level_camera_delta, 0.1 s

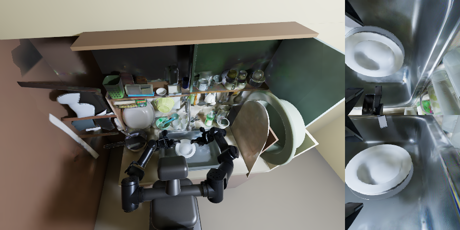R 196 1232 602, -61 79 -4, 78 62 6, 107. L 30 1205 595, 65 72 25, 73 -68 8, 107. Camera 1343, -1 78 63, 100 1 0

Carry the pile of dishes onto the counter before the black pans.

R500500500500500500500 L498518488489501505500
